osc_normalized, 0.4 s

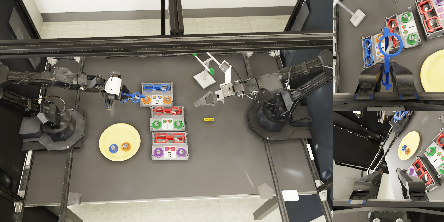R -28 -112 235, -10 96 -28, 51 -19 -84, 29. L 58 153 179, 15 -74 -66, -89 20 -42, 7. Camera -628 38 1175, 52 -3 -86, -5 -100 0

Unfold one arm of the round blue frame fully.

[-0.034, 0.159, 0.096, 0.178, 0.412, 0.026, 0.05, -0.111, -0.141, 0.145, -0.201, -0.270, -0.279, 1.00]
